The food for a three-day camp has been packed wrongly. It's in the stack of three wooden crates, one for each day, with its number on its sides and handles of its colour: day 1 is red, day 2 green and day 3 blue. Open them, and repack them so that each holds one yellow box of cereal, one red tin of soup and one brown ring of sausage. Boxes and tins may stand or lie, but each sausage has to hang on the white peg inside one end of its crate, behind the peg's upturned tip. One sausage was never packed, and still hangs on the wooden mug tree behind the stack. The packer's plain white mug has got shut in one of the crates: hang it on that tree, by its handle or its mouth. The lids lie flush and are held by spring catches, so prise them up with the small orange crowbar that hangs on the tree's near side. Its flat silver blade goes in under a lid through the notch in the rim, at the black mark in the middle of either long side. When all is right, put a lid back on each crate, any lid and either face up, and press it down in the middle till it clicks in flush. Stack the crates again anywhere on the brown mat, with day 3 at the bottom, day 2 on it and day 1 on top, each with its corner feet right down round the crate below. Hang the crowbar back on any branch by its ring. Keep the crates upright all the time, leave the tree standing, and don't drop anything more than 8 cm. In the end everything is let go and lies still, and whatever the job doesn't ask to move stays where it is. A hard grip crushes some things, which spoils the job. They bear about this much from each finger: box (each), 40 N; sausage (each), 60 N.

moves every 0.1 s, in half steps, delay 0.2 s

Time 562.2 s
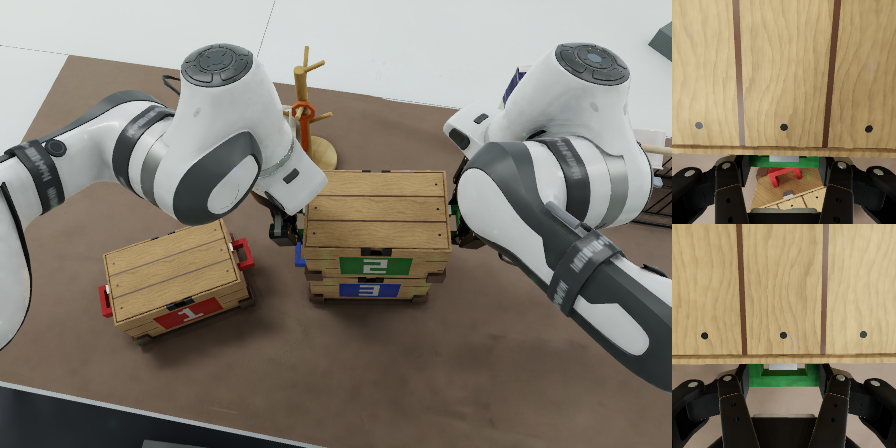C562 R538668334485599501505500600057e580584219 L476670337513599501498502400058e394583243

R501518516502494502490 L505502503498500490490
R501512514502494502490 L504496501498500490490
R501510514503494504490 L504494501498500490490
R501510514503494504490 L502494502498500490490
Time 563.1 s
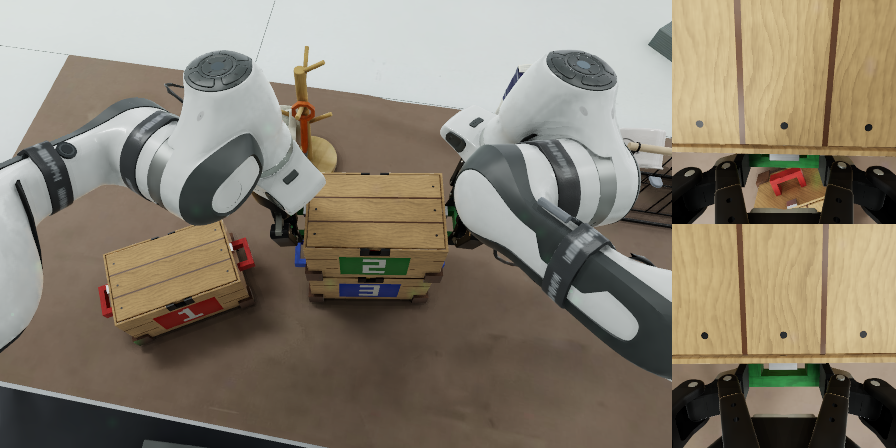C562 R538673336484599500505501600057e581586222 L476675339515599500498500400058e395584245

R499504504500494502490 L501490494
L500492492
L499492494
L499494494
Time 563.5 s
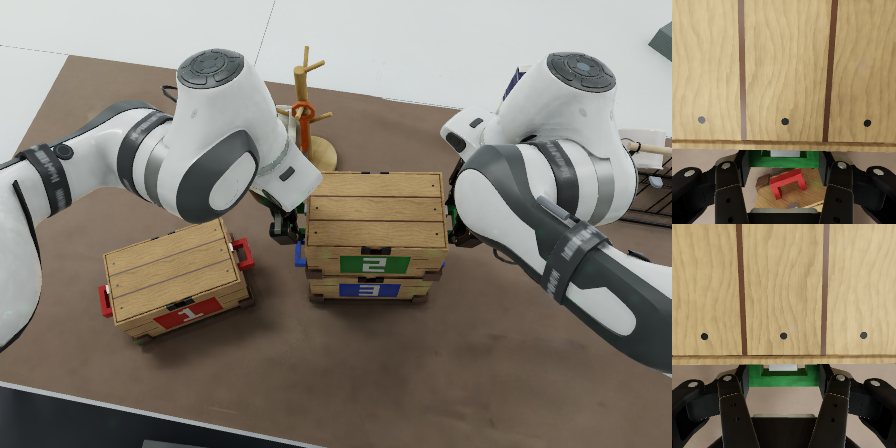C562 R538674338483599500504500600057e581586223 L476675339518598499499499400058e394584245

R498498498 L499496494
R498498498 L499498494
R497498496 L499500494
R497498496 L499502494
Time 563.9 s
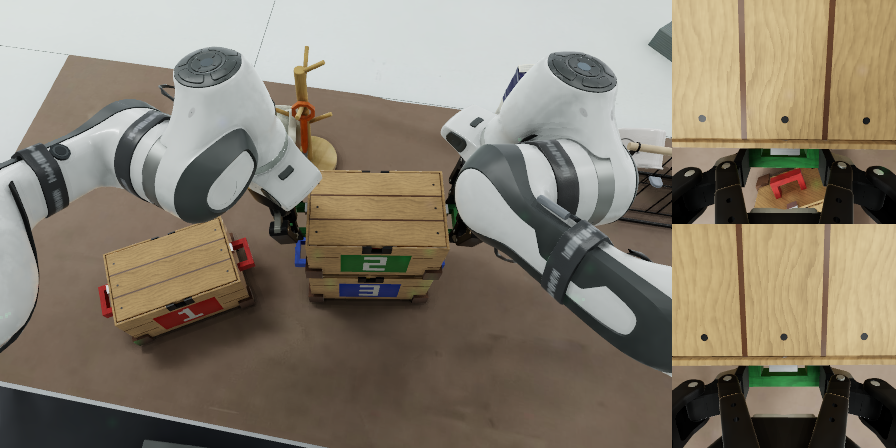C562 R538674338483599501503500600057e581586223 L476674339518598500499500400058e394583244

R497498496 L499502496
R497498496 L499502496
hold
hold
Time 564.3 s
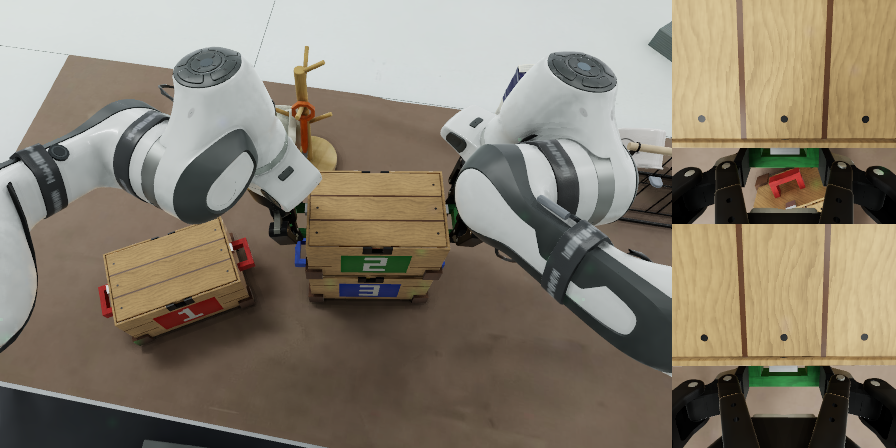C562 R538674338483599501502500600057e581586223 L476673338518598499499500400058e394583244

hold
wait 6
R498500500 L499502504
L499502504
R498502500 L499504504
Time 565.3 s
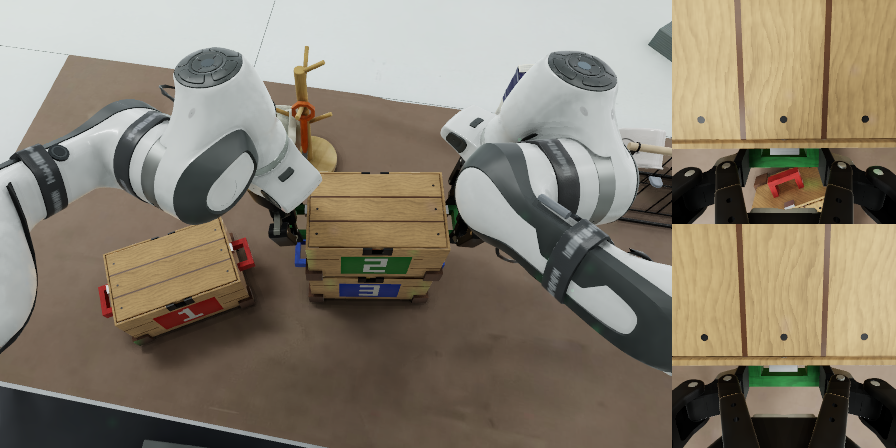C562 R538674337483599500502500600057e582586223 L476674338518598499498499400058e394583244

R498504500 L499504504
R498504500 L499504504
R498506500 L501506504
R498508500 L501508504
R498510502 L501510504
R500510502 L501510504
R500512502 L501512506
R500512502 L503512506
R500516502 L503516506
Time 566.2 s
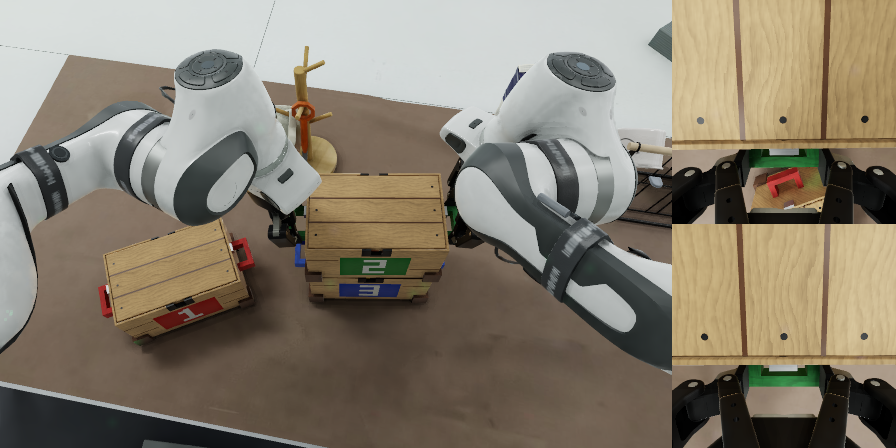C562 R538675337482598499502501600057e582586224 L475674337517599499498499400058e394583244

R503518504 L503518507
R503520504 L503518507
R503524504 L503522507
R503524504 L503522507
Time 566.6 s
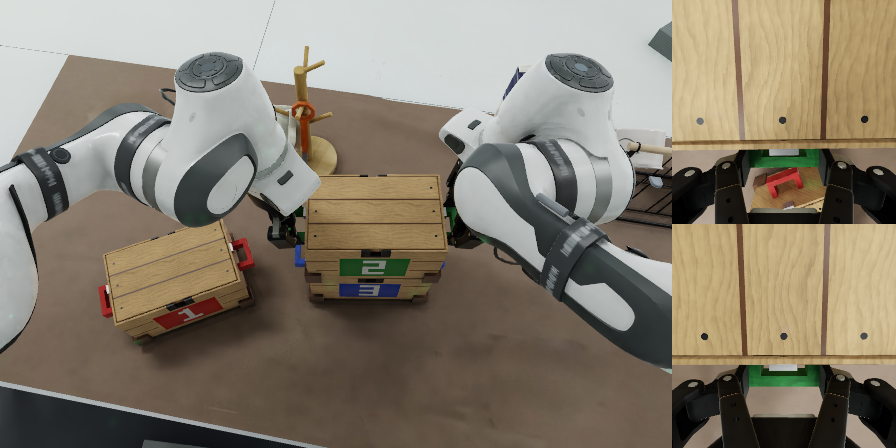C562 R537675337482598499502501600057e582586224 L475675337517599499498499400058e394583244

R502522502 L503522507
R502522502 L503522506
R504518499 L505518503
R506512499 L507512505
R506506499 L507506505
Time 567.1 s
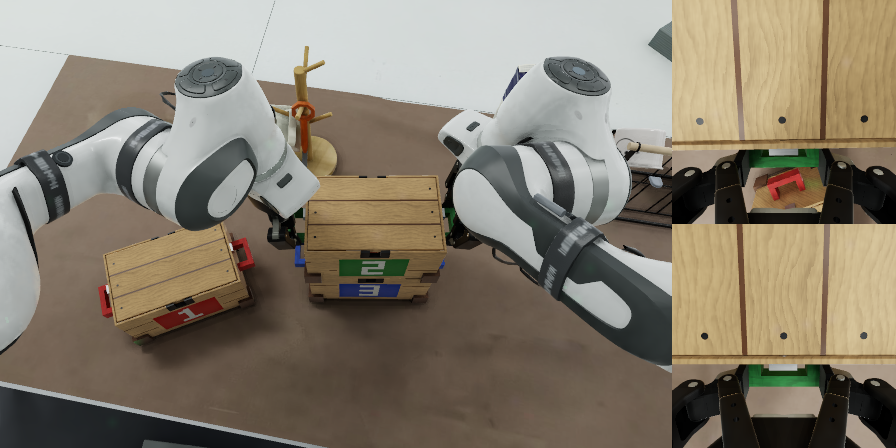C562 R537677338482598499501501600057e582586225 L475677338517599499498500400058e394583244

R506506499 L507506505
R506506499 L507506503
R506506499 L507506503
R506506499 L507506503
R504506499 L507506503
R504506499 L507506503
R504506499 L507506503
R504506499 L505506503
R504506499 L505506503
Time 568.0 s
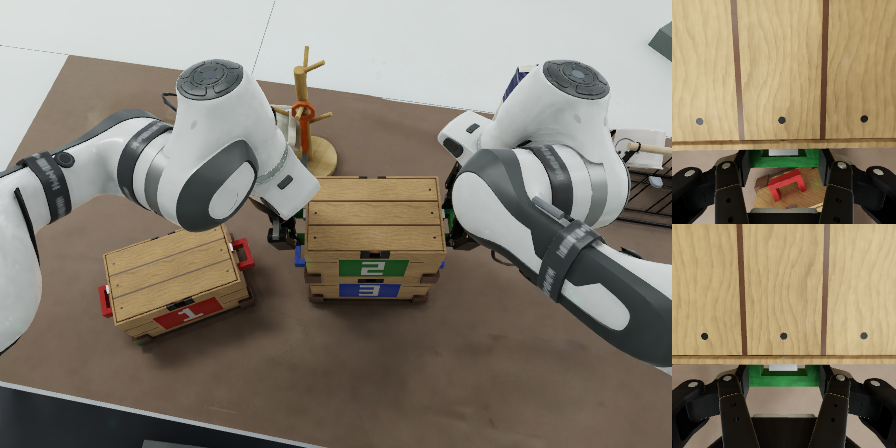C562 R537677338482598500502501600057e582586225 L475677338517599500497500400058e394583244

R504506499 L505506503
R504506499500502498527 L505506503498500500527
R504506499500502498527 L505506503498500500527
R504506499500502498527 L505506503498500500527
R505504495498500498518 L504506501498498500522
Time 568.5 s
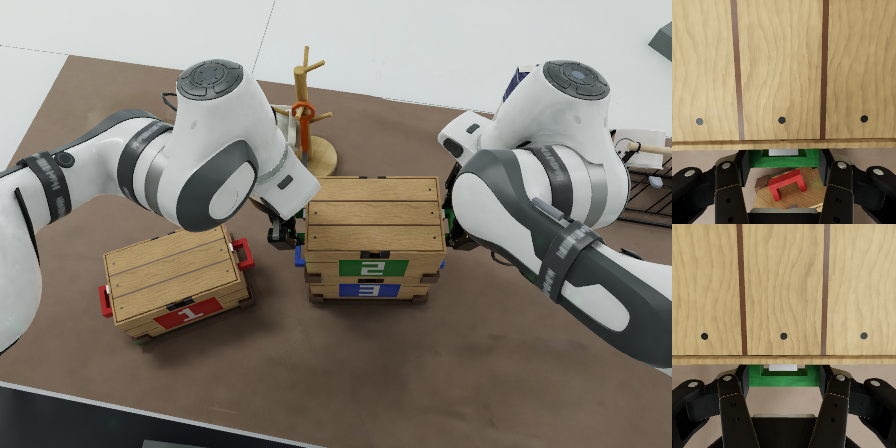C562 R537677338482598500502500600061e582586225 L475677338517599500497500400060e394583244

R505498495498500498505 L496498503498496500510
R504494497 L491488506
R504494497 L489484504
R504494497 L488486502
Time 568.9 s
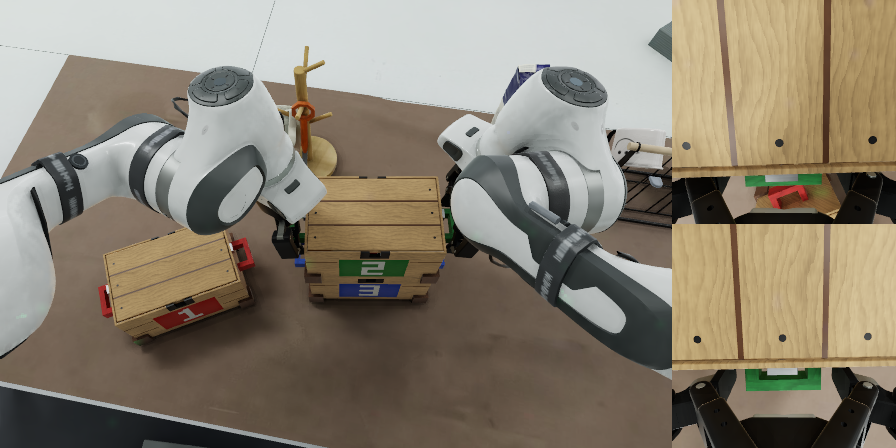C562 R537679338482598501503500600083e582586225 L477680338517599499496500400085e395584246

R504494497 L487490496
R504494497 L489494494
R504494497 L492496491
R502494500 L495496493
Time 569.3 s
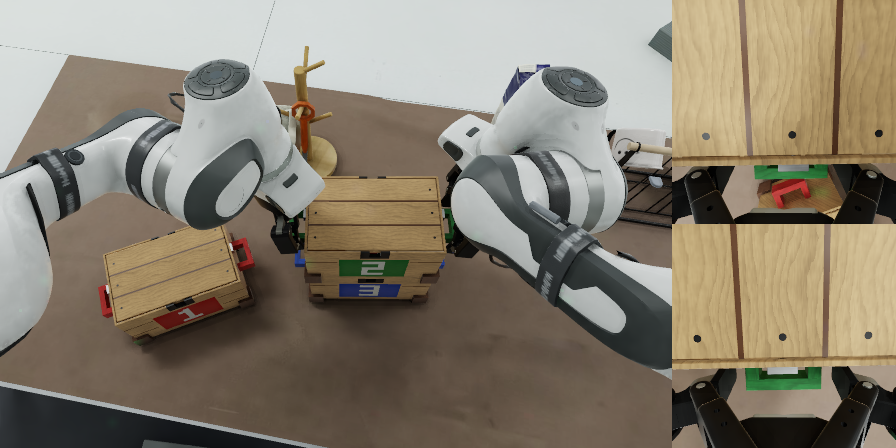C562 R537679338482598501503500600083e582586225 L477678339518598500497500400085e395584246

R500494500 L497496493
L497498494
R498472500 L497474496
R498448500 L497450496
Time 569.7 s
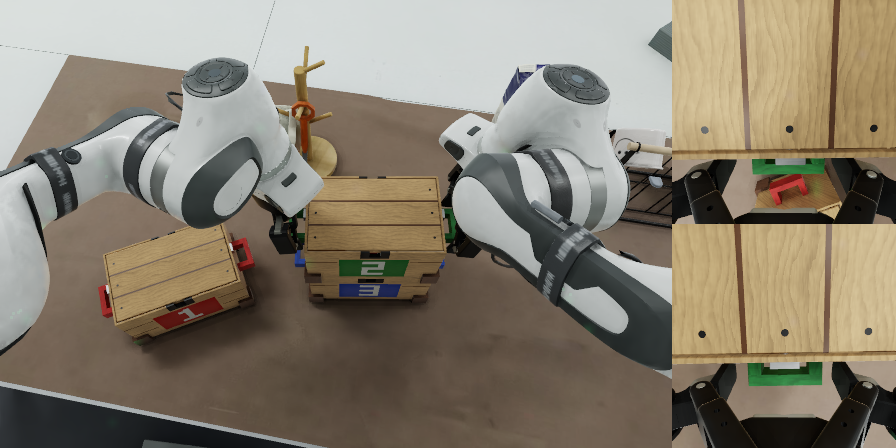C562 R538678337482598500503500600083e582586224 L476678339517599499498499400085e395584245

R498412500 L476430492500498500500
R496386501 L455418490500496502500
R488360500 L410452479500490502500
R478344500500498502500 L376488469500484502500
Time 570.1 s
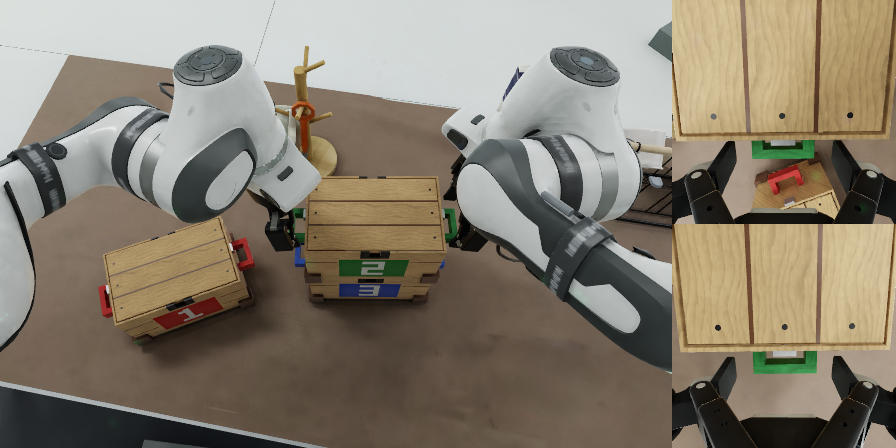C562 R538670337483599500503501600083e581586223 L474671337517599499498499400085e393583242

R435366502499492504500 L350524460500482502500
R393392507499488506500 L337544448500480502500
R351442511499482506500 L334550443502482502500
R324484518497480507500 L336548444504484501500
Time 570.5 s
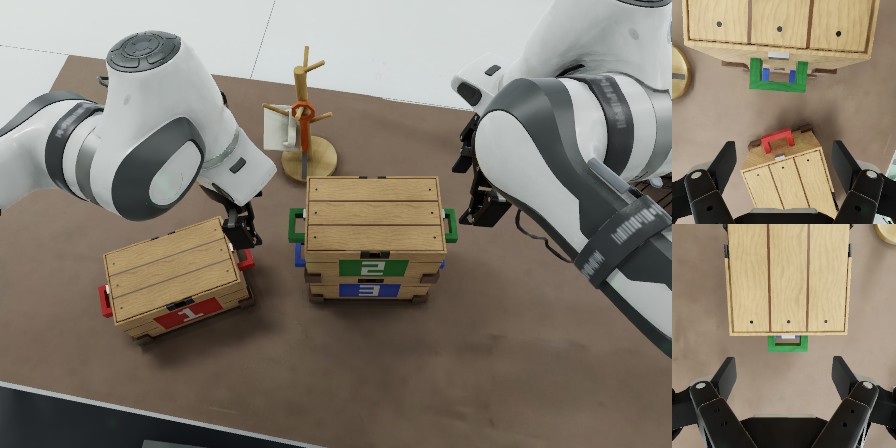C562 R535648336484599500501500600083e580585221 L457667335514599499507498400085e388582233

R311510523495478507500 L337546446506484501500
R308520527494476509500 L339546450508484500500
R308520529494476511500 L340544452508484500500
R310516529492476512500 L342544453508484500500
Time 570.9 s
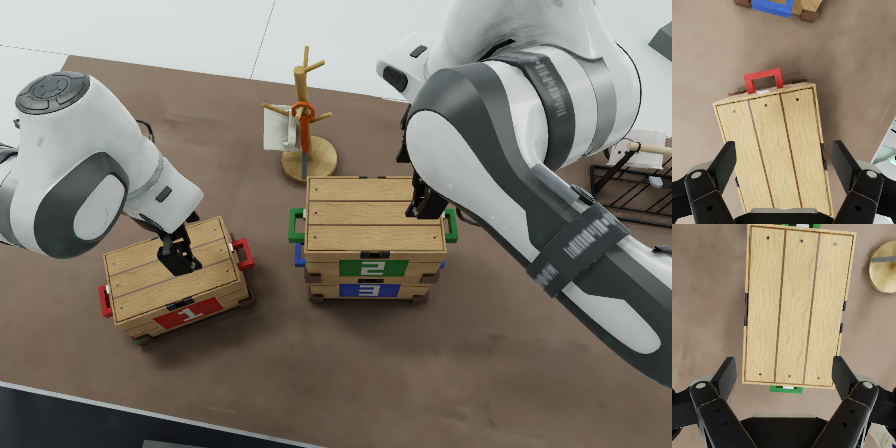C562 R512641335485599501492498600083e577588228 L432674327512599498519496402085e381584218

R312528527492478510500 L342544453508484500500
R311538525492478510500 L343542455508486500500
R327582524494482509500 L364552461508488500500
R347618522494484509500 L386562467508490500500
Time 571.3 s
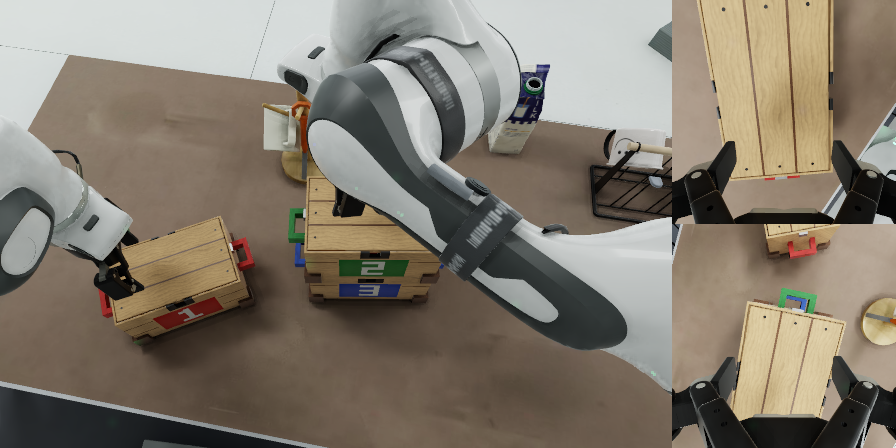C562 R487642335484599498480499598083e569598242 L407680320510599499530497405085e378588206

R372650521493486507500 L431568479508496500500
R384662521495488507500 L466570490508500498500
R389664518499488506500 L490550500508504498500
R389664514499488506500 L499528504506504499500
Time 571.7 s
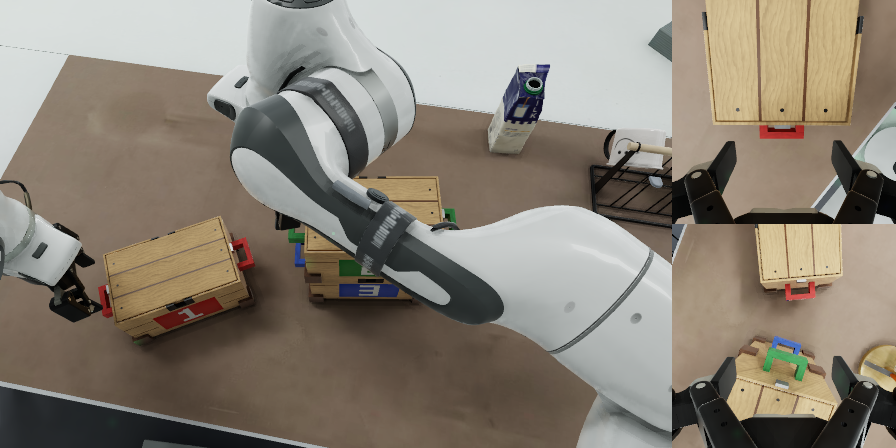C562 R467656336482598494472501596083e557611252 L390688315509600501537497407085e379591198

R402656509501488506500 L500512508506506499500
R414648509501488506500 L498504511506506499500
R439624510501490506500 L498504511506506499500
R459602510503492506500 L498504511506504499500
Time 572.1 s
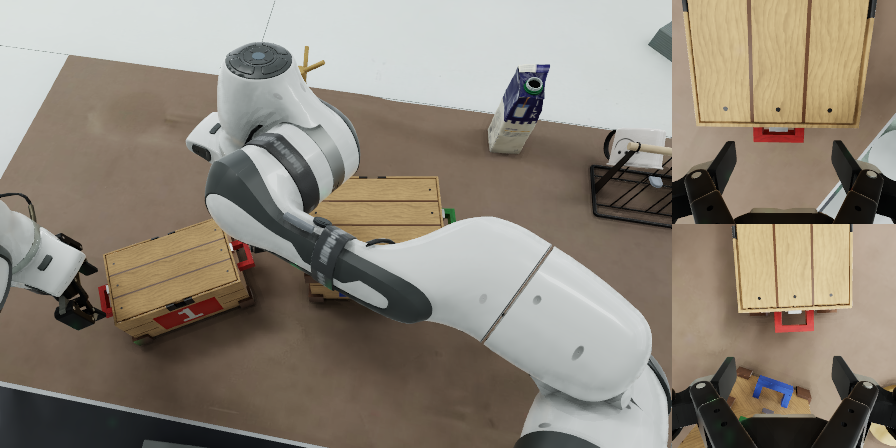C562 R454678337481598492469502595083e551621257 L390693314510600502537498407085e379591198

R473566509503494504500 L499504506
R483542505503494504500 L499504504
R486528501502494502500
R484522499502492502500
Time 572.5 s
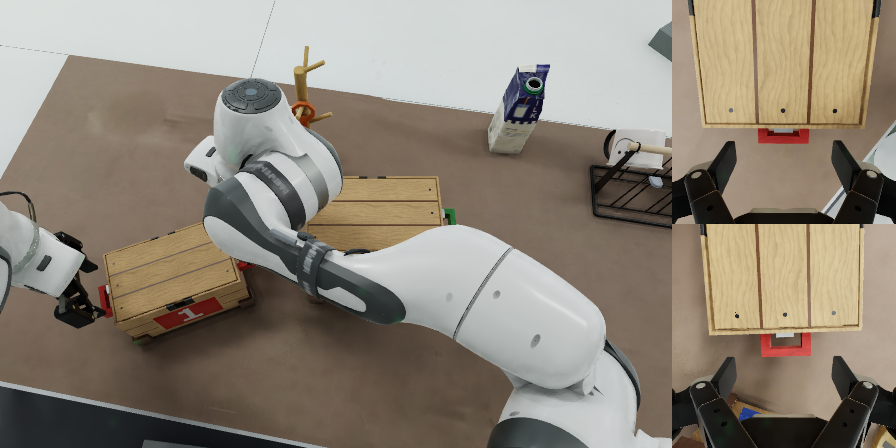C562 R450691338480598491468502595083e548626259 L389693315510599504536500407085e379591198

R484522499502492502500
R484522499502492502500
R485522499502494502500
R487520498
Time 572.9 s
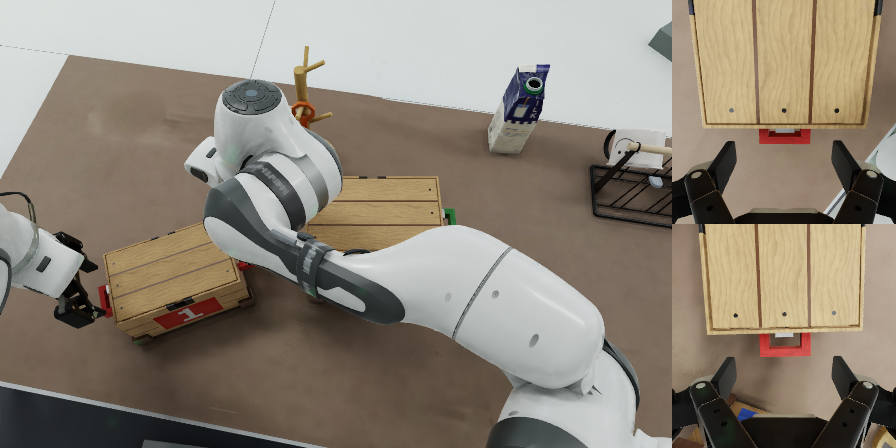C562 R449691339480598491467501594083e548627259 L389693315510599504535500406085e378591198

R492514500
R498506500
hold
R502494500
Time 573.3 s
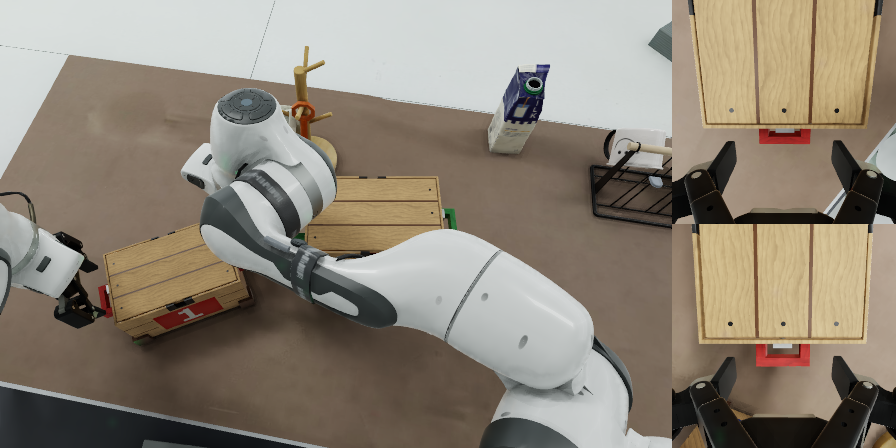C562 R448694338480598492465500594083e547628259 L389693315510599504535500406085e378591198

R500494500
R502494498
R502494498
R502494498
R502494498
R502494498
R502496498
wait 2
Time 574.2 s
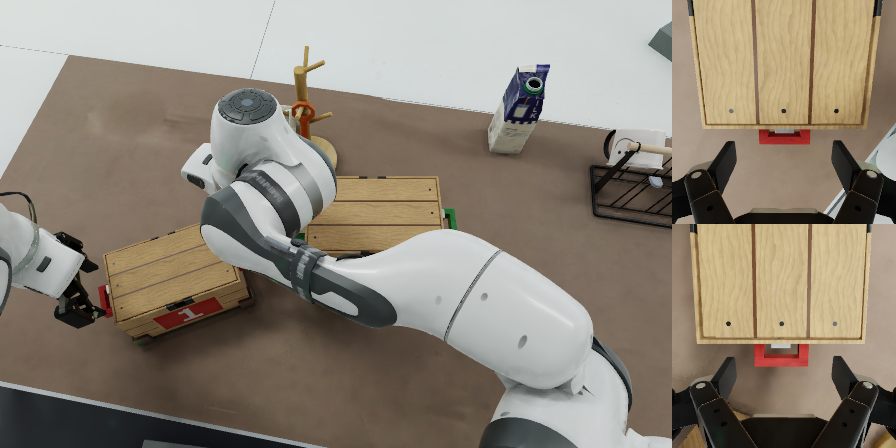C562 R448694339480598492465500594083e547628259 L389693315510599504535500406085e378591198

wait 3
R501500496
R499518494 L500516500
R501534494 L500532500
R501552494 L500550500
R500564498 L500564500
R498566500 L500566500
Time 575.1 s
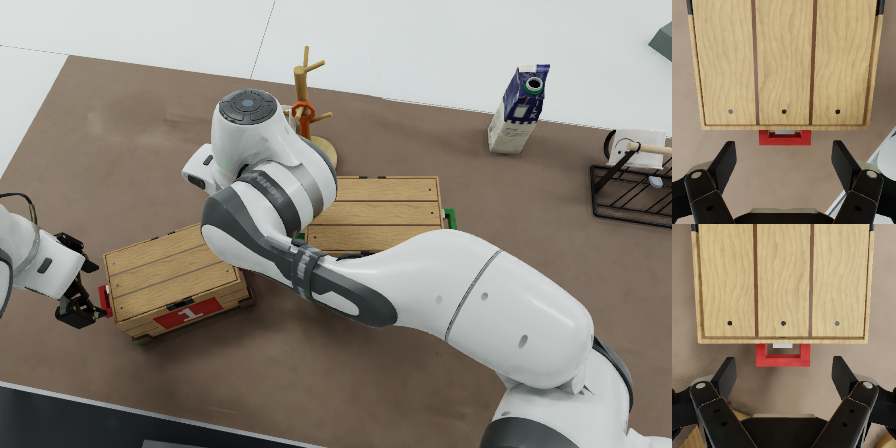C562 R448695338480598492465501594083e547628259 L389695315510599505535501406085e378591199

R496562503 L500562500
R494546503 L498544502
R494528503 L498528502
R495516505 L498516502
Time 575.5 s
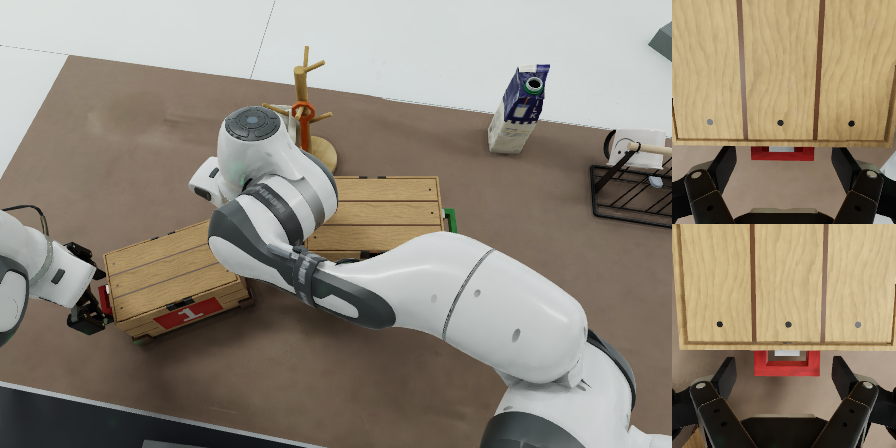C562 R448702338480598491465501593083e548629260 L390702315510599505536501407085e378590201

R495510505 L498510502
R495510505 L498508502
R495510505 L498508502
R496510503 L498508502
